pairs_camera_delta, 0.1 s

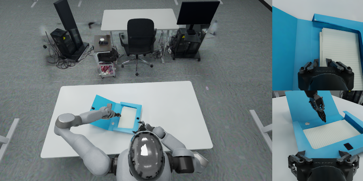R -13 354 1365, -66 1 75, 52 -71 47, 102. L -170 261 1438, 33 26 91, 94 -2 -34, 24. Camera 1383, 0 -56 -83

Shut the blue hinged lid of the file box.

R: position x=+3 y=+6 z=+5 rotation rx=-0.6 ry=+0.8 rz=-0.3 | L: position x=-15 y=-16 z=-35 rotation rx=-0.5 ry=+1.6 rz=-1.5 grip=+1
